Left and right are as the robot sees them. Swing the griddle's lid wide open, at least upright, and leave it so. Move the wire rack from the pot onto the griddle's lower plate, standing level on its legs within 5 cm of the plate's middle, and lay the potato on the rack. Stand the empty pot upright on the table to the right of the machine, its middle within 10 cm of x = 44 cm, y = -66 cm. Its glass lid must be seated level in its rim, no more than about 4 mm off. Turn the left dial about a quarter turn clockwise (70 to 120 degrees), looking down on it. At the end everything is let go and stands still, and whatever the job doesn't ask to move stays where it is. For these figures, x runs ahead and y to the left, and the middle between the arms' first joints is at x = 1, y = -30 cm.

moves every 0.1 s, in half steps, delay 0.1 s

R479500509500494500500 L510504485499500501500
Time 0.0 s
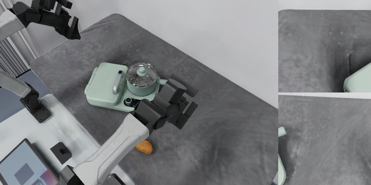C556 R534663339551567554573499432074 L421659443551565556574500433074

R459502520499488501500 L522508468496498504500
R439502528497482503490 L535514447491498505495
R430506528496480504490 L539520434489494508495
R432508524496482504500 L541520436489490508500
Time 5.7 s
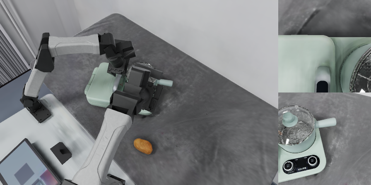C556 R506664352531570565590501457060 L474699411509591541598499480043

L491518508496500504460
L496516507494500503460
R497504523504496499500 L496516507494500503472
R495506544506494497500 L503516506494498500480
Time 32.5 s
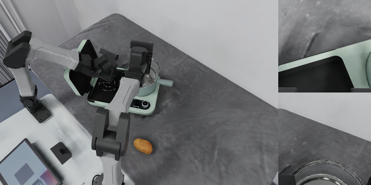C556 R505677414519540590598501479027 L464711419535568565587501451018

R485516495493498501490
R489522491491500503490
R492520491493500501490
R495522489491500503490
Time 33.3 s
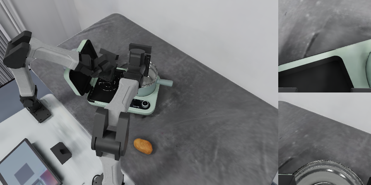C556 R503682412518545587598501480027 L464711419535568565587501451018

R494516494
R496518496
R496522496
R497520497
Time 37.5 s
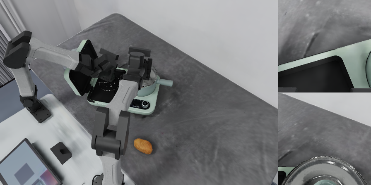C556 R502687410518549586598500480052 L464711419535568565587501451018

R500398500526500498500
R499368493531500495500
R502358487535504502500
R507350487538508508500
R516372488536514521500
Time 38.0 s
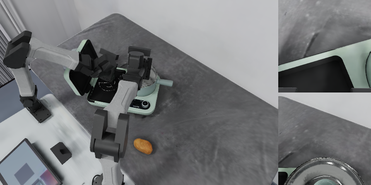C556 R502682409518546587598502479052 L464711419535568565587501451018

R523398486532518533500
R531418484527522540504
R534424481527522543500
R529420484530522543506
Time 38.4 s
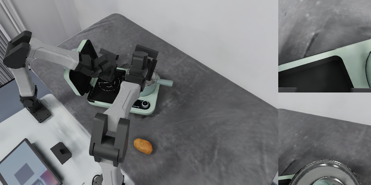C556 R505680406519546587594518470054 L464711419535568565587501451018

R527416485532522544500
R529414486532522544500
R529414486533522543500
R530416485532524542500
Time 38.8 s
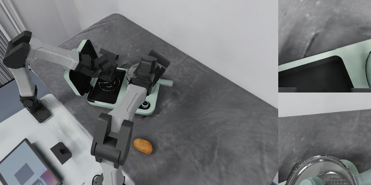C556 R509683403519548585582540459058 L464711419535568565587501451018

R529418486532524542500
R530416488532522542506
R530418488532522542506
R531420489532522539505
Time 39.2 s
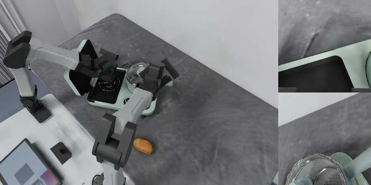C556 R513686400519552584563559449063 L464711419535568565587501451018

R530424491532524539500
R528430492532524539500
R530434494532524539500
R530440494529522539500
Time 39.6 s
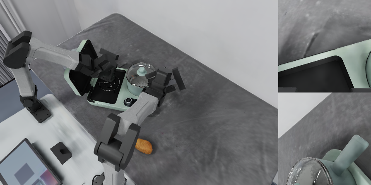C556 R517689397518553583540573444064 L464711419535568565587501451018

R530446496529522539500
R530454499529522539500
R528468501527522540500
R530478502525522540500
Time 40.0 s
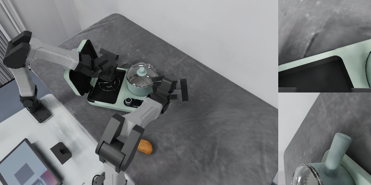C556 R520691394517552584515582446064 L464711419535568565587501451018

R530488502522522540500
R525474506518516527500
R522466517517510514500
R521458527518506502500
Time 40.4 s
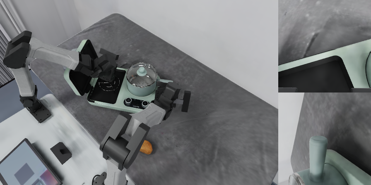C556 R522697393515554583492584447065 L464711419535568565587501451018

R522458532518504496500
R521456530517504495500
R519448529519502493500
R521442530519502490500
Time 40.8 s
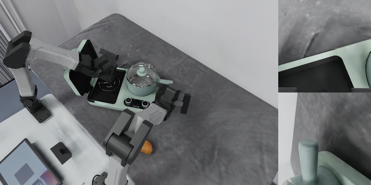C556 R523702394514555582487583446065 L464711419535568565587501451018

R522440532520502489500
R522442534521502488500
R523442536521502488500
R522438532519502488500
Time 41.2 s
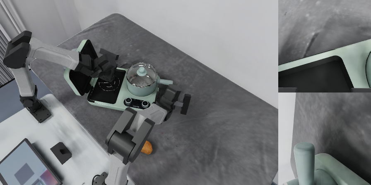C556 R524704395514555582486584447065 L464711419535568565587501451018

R519434529519500488500
R521428530519500488500
R519426529519500488500
R521424530520502486500
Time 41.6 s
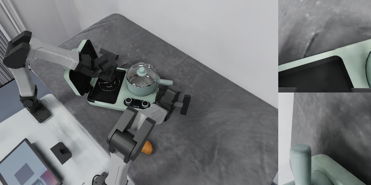C556 R524705395514555582485583446065 L464711419535568565587501451018

R521422530520500486500
R518428527519500488500
R512444519514500492500
R505464509509500495500
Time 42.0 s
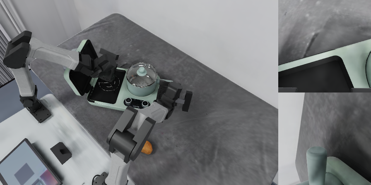C556 R526700398516550585488586451065 L464711419535568565587501451018

R501478501506500497500
R501480501
R500480500
R500486500
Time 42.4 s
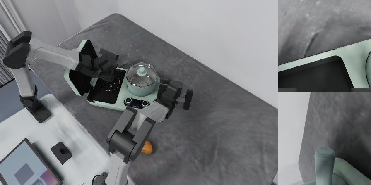C556 R526697399516548586490588453065 L464711419535568565587501451018

R500494500
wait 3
R503508509
R504514518
R506528538
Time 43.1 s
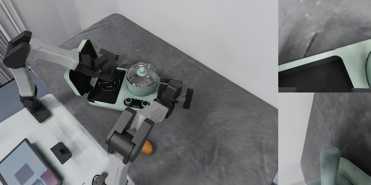C556 R527695399517546587490589455065 L464711419535568565587501451018

R507550554
R505572554491500505500
R505580545489500505500
R506576538490502504493
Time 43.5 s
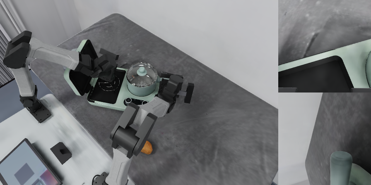C556 R528695407516543589492590458065 L464711419535568565587501451018

R506568538491502503493
R508560531491504503494
R508552528493504501500
R508546517493504501500
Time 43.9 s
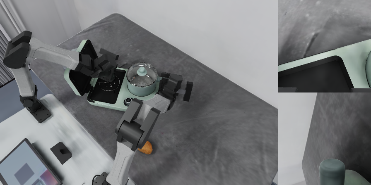C556 R528700413515544588492590457057 L464711419535568565587501451018

R505546509491504503500
R504544504491504503500
R503544503491504503500
R503544503491504503500
R503544503491504503500
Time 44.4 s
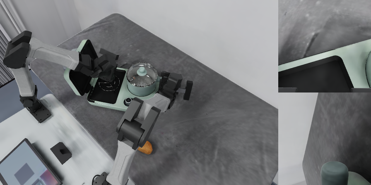C556 R529701414515544589492590457056 L464711419535568565587501451018

R501540501491502503460
R501526499496502501460
R501510499497500500460
R499512496497500503471
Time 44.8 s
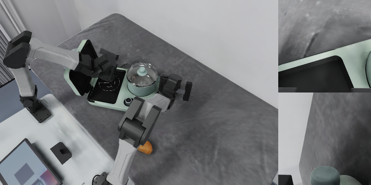C556 R529704415516546588492589455029 L464711419535568565587501451018

R499512496497502503471
R499512496497502503471
R499504493
R497494491499502501490
R499476487503502500490
R498456483
R496432482501500504490
R495406483503500509490
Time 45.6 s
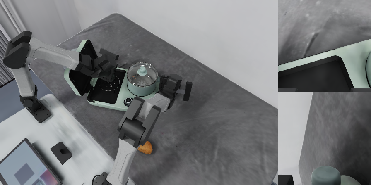C556 R529705414516547586491588453029 L464711419535568565587501451018

R495390491508498509490
R496374501514496506490
R497374506520496503490
R497374508524496499490
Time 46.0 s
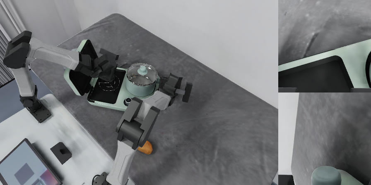C556 R528705412514557581485582445028 L464711419535568565587501451018

R498374510526496498490
R498374510527496496490
R498374510527494496490
R498374510527494496490
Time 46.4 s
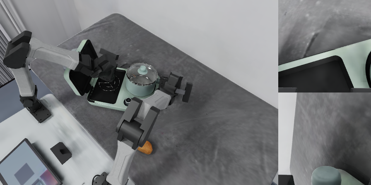C556 R528705411514558580484581444028 L464711419535568565587501451018

R498376510527494496490
R497382511527494496490
R497400508523496498490
R496434504517496500490
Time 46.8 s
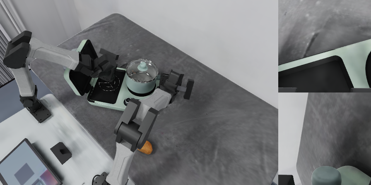C556 R528696412514553584486585449028 L464711419535568565587501451018

R497474503507498502490
R499508499
R503524497494502503490
R504524499494504503490
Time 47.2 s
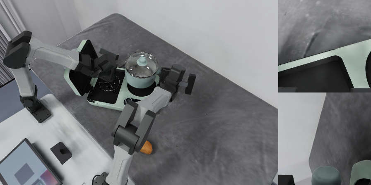C556 R528686413512546588487589456028 L464711419535568565587501451018

R504524499496504501490
R504524499496504501490
R503524497496502501490
R503524497
R501522499
R501522499
R501522499
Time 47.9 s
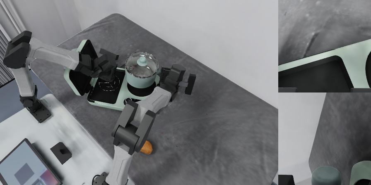C556 R528686413513546588487589456028 L464711419535568565587501451018

R500522497
R500522497
R497520497
R499514499
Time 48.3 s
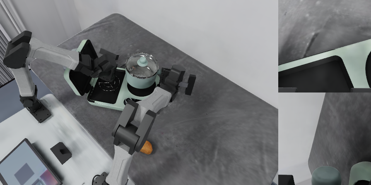C556 R528688413513547588487588455028 L464711419535568565587501451018

R499506499
hold
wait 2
R517494483499500501490 L500484500500500497500
R536492465 L501468501500500492500
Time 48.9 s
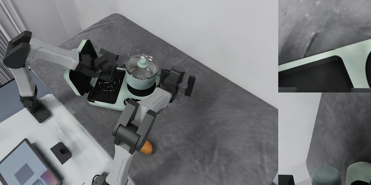C556 R528690413513548587486588454028 L464711419535568565587501451018

R555490447 L503446500503500486500
R562484438499498501490 L506424500503500480500
R548480440 L506410503505500476500
R538472444504490499490 L510412490506506477504
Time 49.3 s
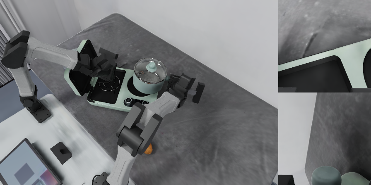C556 R540692404516551584480585452028 L464708418538567564587498450018

R532464447507486499490 L515426478506514483500
R525464448506486500490 L513440471507518487500
R531464445506486497490 L516454459506524492507
R535460447507486496490 L519462451506530494507
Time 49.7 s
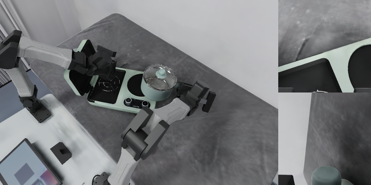C556 R549694395515553583477584451028 L466702414546565561583493445023

R532458453509486495490 L521464449506532497500
R535460453510486490490 L521464447506534497507
R539464454510486490490 L522464445506534497507
R535468455509484489490 L521464449507532496500
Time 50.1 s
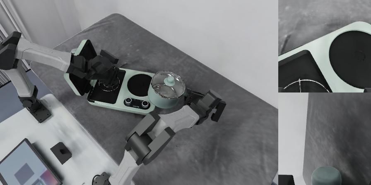C556 R558695384516554583476584451028 L469702404554566552573495431034

R538476455509484489490 L522464448506534497506
R539484454509484489490 L524466447506536497506
R536494457507484490490 L524466450506534497500
R536504454506486492490 L529466447504534496506
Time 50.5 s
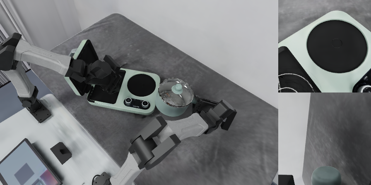C556 R566695375517552584479585451028 L471703394560568542559497419044

R538506453506486489490 L534466445504536496506
R533502457507484490490 L536464448506534494500
R536502454507484490490 L539464446506536494507
R538502453507484490490 L542466443506536494507
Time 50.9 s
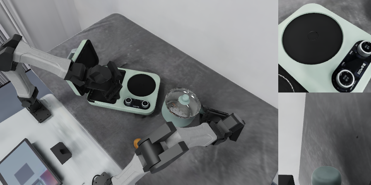C556 R574700365518552583481585451028 L473704385565570530543498410051

R533502454507484490490 L542466446506534494500
R533506454506486489490 L544466441504536496505
R533512454507486487490 L544466436504540496505
R525506468507486490490 L538466447504534496500
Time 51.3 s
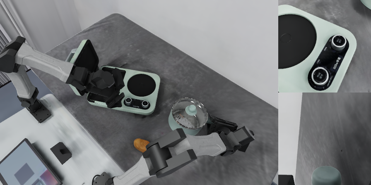C556 R581704355519552583484585450028 L477704375568571518526500403061

R510516485507486493490 L537470440503538497506
R499524501507486496490 L540472431504542499506
R491514511509484497490 L536470448504532496500
R487520512507486502490 L535470441504536496500
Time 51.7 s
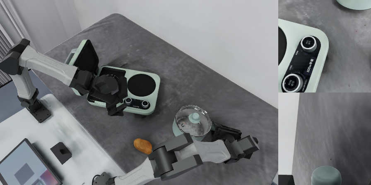C556 R586710350521551583487586450028 L480705364567574504506500400069

R484524512507488502490 L537470437503540497500
R486514511507488502490 L536470451503532494500
R481520510507488504490 L537472440503536494505
R477526508506490506490 L535472438503538497505
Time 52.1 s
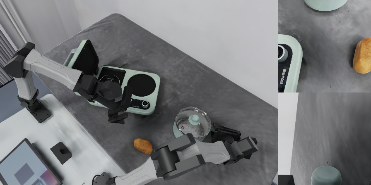C556 R587713351521550584490587451028 L483705355565576492488499401070

R477524508506490506490 L536470448503532494500
R473522507503490509490 L532470450502532493500
R473520507504490510490 L531468457503528494500
R474520505503490509490 L532470458503526494500
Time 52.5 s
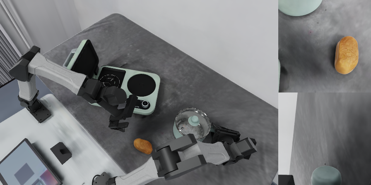C556 R587715351521549584491587452028 L486706346560578481472498404073

R474518505504490507490 L532470461503524492500
R474516505504490507490 L527470474502518490500
R474514505504490507490 L526470481503516492500
R473512507503490509490 L524470485502512493500
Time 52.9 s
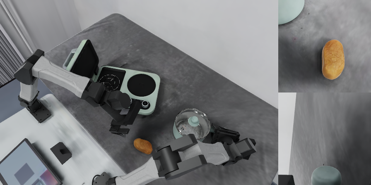C556 R587716351521549584491587452028 L488706340556579474461498408073

R473512507503490509490 L526470484502512493500
R474512505504490507490 L524472482500512492500
R477510505504492507490 L523472481502512490500
R480508505503494506490 L522472482503510492500
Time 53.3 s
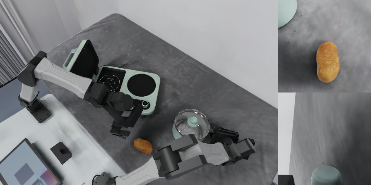C556 R586717351519549585491587452028 L489706337553579471456497410073

R487502504501496504490 L520470489503508492500
R494500503 L521470496502504490500
R499498501500500500528 L521470502502502490500
R501498501500500500528 L521472502502500490500
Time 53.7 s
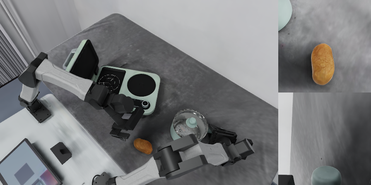C556 R584718351516548586490588453029 L489707335552580469452497412073

R503498500500500500526 L521470502502500490500
R513510496493504493506 L520472503502500490500
R517514495490506490500 L517476503503500492500
R519516493489506488500 L510484504
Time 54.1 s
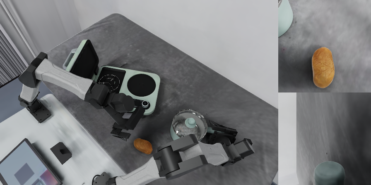C556 R582715352512545589486589457056 L490705335554578468452498413073

R517514495490506490500 L506490506
R514512495492504491500 L503498506
R510508496493502493500 L500500506
R507504499497502494500
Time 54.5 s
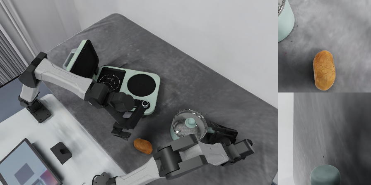C556 R583717351515548587487588454056 L491703335555577468451499413073

R506500500
hold
hold
hold
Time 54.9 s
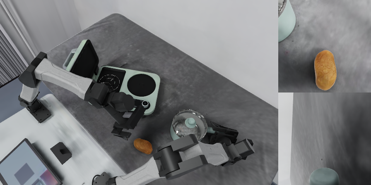C556 R584717351517548586489588453056 L492703335555578469452500413073

L513506493499498499500
L526514486
L547528474496494496500
L561540466494492494500
L547538468496492496500
L544544468496492499500
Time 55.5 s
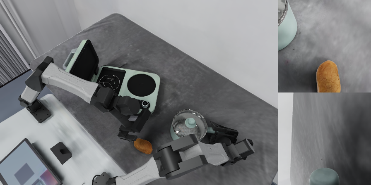C556 R584717351517548586489588453056 L499707333558576470453501412073

L549548467496492496500
L549554470496494496500
L533566477497496503500
L514564483498496507500
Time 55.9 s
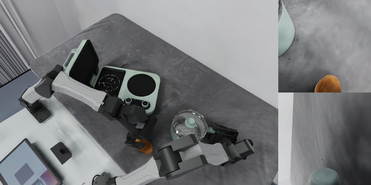C556 R584717351517548586489588453056 L506715329560575471455501411073

L506556489498496507500
L502540490500498506500
L503532489499498504500
L504520490
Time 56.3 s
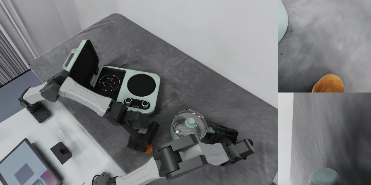C556 R584717351517548586489588453056 L506724329556578472455501411073

L502514490
L502508490
L502508490
L502508490497498500460
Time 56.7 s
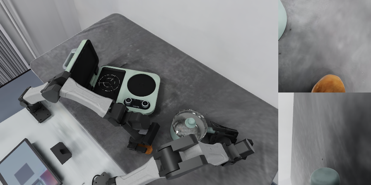C556 R584717351516548586489588453056 L506725329556578472455501411073

L502508490497498500460
L502508490497498500460
L502508493499498501460
L499508496499500501460
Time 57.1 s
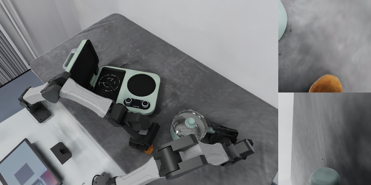C556 R584717351516548586489588453056 L507725328557578473456501410045

L499506499499500501460
L497508500500500503460
L497498500499500501490
L499488499499500499490
L501464499497500494490
L503442497497500491490
L501416499497502491490
L500388500497502491490
